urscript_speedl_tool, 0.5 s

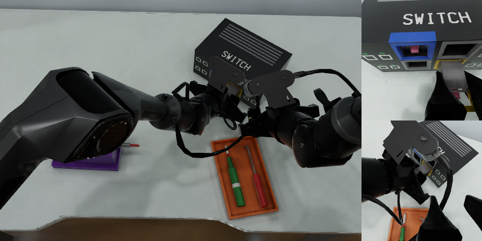R 174 580 339, -9 71 69, 96 -11 24, 47. L 119 673 433, 46 64 61, 79 0 -61, 30. Camera 707, 1 88 48, 100 -1 0

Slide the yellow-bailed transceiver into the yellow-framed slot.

speedl(in_tool([0.000, 0.000, 0.000, 0.00, 0.00, 0.00]), a=5) # right
rq_move(131) # right
speedl(in_tool([0.006, 0.000, 0.007, 0.00, 0.00, 0.00]), a=5) # left
rq_move(255) # left
